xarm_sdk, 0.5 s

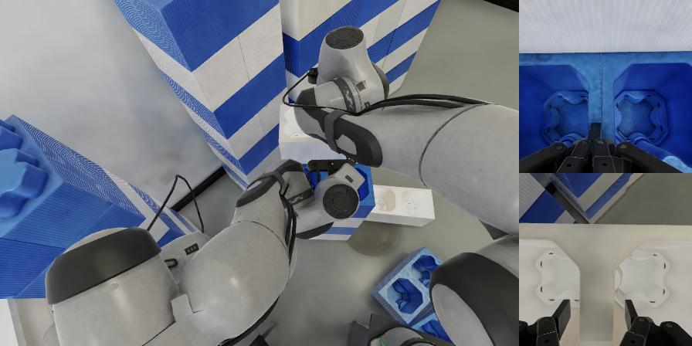R 548 54 785, 11 4 -99, 27 -96 0, 62. L 386 14 666, 41 11 -91, 25 -97 0, 0. Camera 69 -1 1468, 36 28 -89, 32 -93 -16
right.set_servo_cartesian([547.9, 54.0, 784.7, -179.7, -6.6, 15.6])
right.set_gripper_position(599)
left.set_servo_cartesian([386.2, 14.4, 666.2, -179.8, -24.9, 14.6])
left.set_gripper_position(0)

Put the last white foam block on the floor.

right.set_servo_cartesian([556.3, 58.1, 781.6, -179.9, -7.9, 14.7])
left.set_servo_cartesian([387.9, 12.5, 665.1, -180.2, -25.0, 15.3])
left.set_gripper_position(3)
